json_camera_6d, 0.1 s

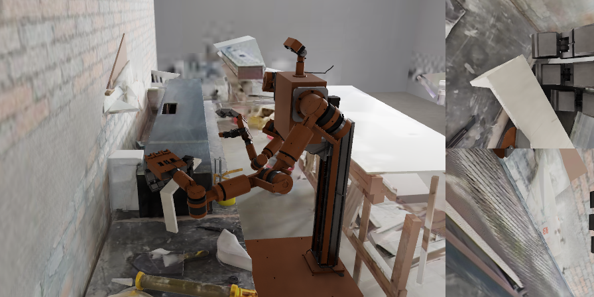R -7 -110 2389, -92 39 6, 8 34 -94, 114, tips -129 -30 147, -226 -162 111, -204 -195 108, -176 -221 95. L -207 152 1671, 16 88 45, -97 7 22, 30, tips -134 57 131, -149 119 119, -107 130 122, -73 143 109. Camera 960, 0 -94 -34
{"right": {"position": [-0.007, -0.110, 2.389], "rotation": [0.389, 0.855, 0.343, 0.082, 0.339, -0.937], "gripper": 0.114, "thumb": [-0.129, -0.030, 0.147], "index": [-0.226, -0.162, 0.111], "middle": [-0.204, -0.195, 0.108], "ring": [-0.176, -0.221, 0.095]}, "left": {"position": [-0.207, 0.152, 1.671], "rotation": [-0.161, 0.469, -0.869, -0.974, 0.069, 0.218], "gripper": 0.030, "thumb": [-0.134, 0.057, 0.131], "index": [-0.149, 0.119, 0.119], "middle": [-0.107, 0.130, 0.122], "ring": [-0.073, 0.143, 0.109]}}

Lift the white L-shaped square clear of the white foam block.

{"right": {"position": [-0.007, -0.110, 2.389], "rotation": [0.389, 0.855, 0.343, 0.081, 0.339, -0.937], "gripper": 0.114, "thumb": [-0.129, -0.030, 0.147], "index": [-0.225, -0.162, 0.112], "middle": [-0.204, -0.195, 0.108], "ring": [-0.176, -0.221, 0.095]}, "left": {"position": [-0.207, 0.157, 1.673], "rotation": [-0.159, 0.466, -0.870, -0.974, 0.072, 0.217], "gripper": 0.029, "thumb": [-0.134, 0.057, 0.131], "index": [-0.150, 0.119, 0.119], "middle": [-0.108, 0.130, 0.122], "ring": [-0.073, 0.142, 0.109]}}
